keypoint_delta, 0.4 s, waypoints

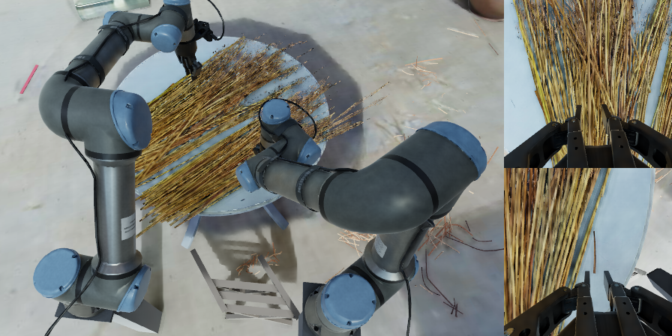R 64 1029 598, 0 100 0, 78 0 -63, 21. L -218 931 943, 0 100 0, 65 0 -76, 30. Camera 1090, 0 86 51, 100 0 0

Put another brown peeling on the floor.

R504547504503501498495501504 L500500500503500497497500503
